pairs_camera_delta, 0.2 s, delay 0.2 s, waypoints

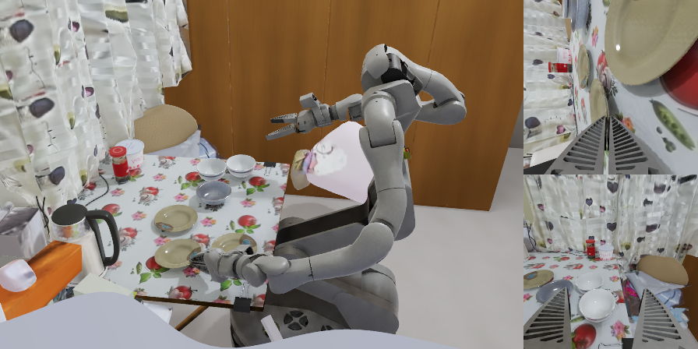R 36 -176 2105, -92 21 31, 15 -56 82, 119. L -216 279 1751, -65 6 76, 35 91 22, 3. Camera 1251, 0 -83 -56

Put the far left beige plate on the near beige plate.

R: grip=-1 | L: position x=+5 y=-33 z=-24 rotation rx=+5.0 ry=-3.0 rz=+4.4 grip=-3
